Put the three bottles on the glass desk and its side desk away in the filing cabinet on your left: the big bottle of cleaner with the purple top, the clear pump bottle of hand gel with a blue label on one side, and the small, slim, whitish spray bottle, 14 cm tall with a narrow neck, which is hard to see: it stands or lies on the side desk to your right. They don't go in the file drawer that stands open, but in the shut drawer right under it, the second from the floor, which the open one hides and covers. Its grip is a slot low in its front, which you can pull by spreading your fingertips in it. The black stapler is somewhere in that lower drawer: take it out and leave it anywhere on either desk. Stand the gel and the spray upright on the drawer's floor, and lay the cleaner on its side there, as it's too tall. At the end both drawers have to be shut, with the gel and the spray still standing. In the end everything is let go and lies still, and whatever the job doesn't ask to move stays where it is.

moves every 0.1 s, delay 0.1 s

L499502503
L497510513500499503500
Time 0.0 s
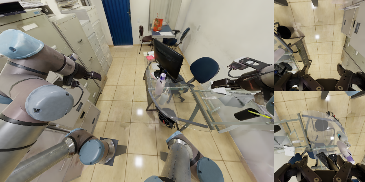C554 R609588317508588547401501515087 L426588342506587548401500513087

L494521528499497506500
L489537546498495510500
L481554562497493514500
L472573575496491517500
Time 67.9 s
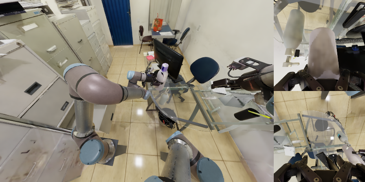C554 R609588317508588547401501515087 L553633378593535513486501599081

L496486497
L497490499
L498493499
L498494500
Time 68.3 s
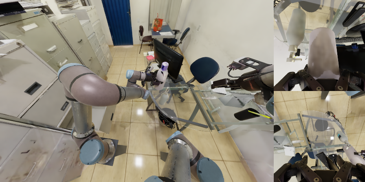C554 R609588317508588547401501515087 L552630377593535513486500599081

L499496500
hold
hold
hold
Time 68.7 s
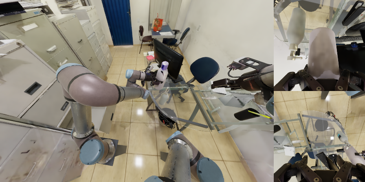C554 R609588317508588547401501515087 L552629377593535513486500599081

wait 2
L496503504498499500490
L484509515493495502490
L464518532486488504490
L437530551477479507490
L407542567468470509490
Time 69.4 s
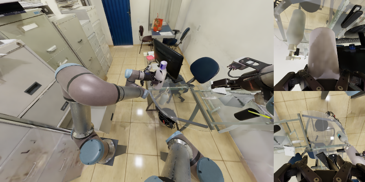C554 R609588317508588547401501515087 L548630380592536515482504598081

L419536556472474508490
L395543561466467508490
L369551562459460508490
L389543549466466507490
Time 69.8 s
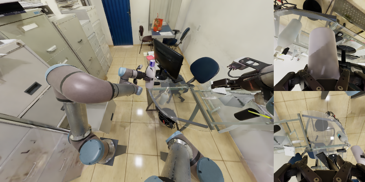C554 R609588317508588547401501515087 L527640395584548525459526587081

L360552547459458507490
L394539531469468505490
L362549526462459505490
L393537516471468503490
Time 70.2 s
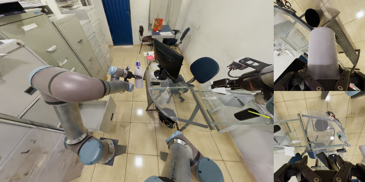C554 R609588317508588547401501515087 L497651407572561533434546559081

L359548509462457503490
L390537503471466502490
L357547491462455502490
L390536489470465501490
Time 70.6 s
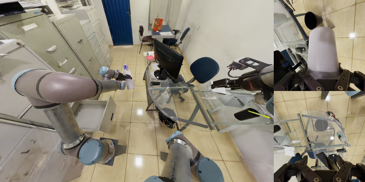C554 R609588317508588547401501515087 L467661410559572535420556521081

L359544472462455501490
L392533475471465500490
L367540456464455500490
L399530462472465500490
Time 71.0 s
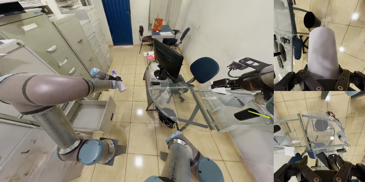C554 R609588317508588547401501515087 L437671406548582531419555478081

L378536442466456499490
L409527452474466499490
L393531432468458499490
L387531415464453498490
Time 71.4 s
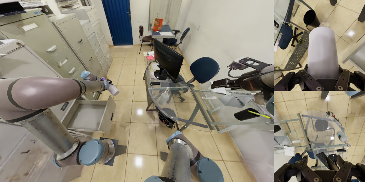C554 R609588317508588547401501515087 L411678395539589524433545441081

L409525427470461499490
L409524415468458498490
L417520411469459498490
L424518409470460498490
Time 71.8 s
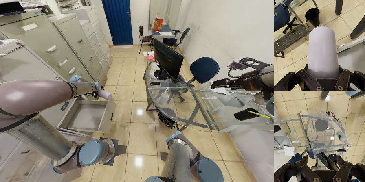C554 R609588317508588547401501515087 L387685377534593512460526412081

L436515416473465498490
L454510433479473498490
L471506454486482499490
L484504472491490499490
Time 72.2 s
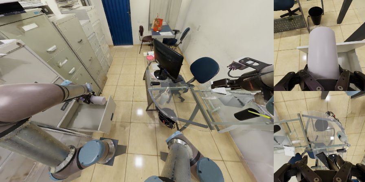C554 R609588317508588547401501515087 L371689357534594501488506401081

L492502485495495499490
L497501492497497500490
L499501496
L500500498
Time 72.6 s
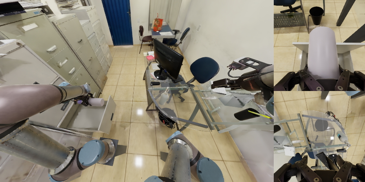C554 R609588317508588547401501515087 L368689352534594499495500400081

hold
hold
L498505502
L492519510
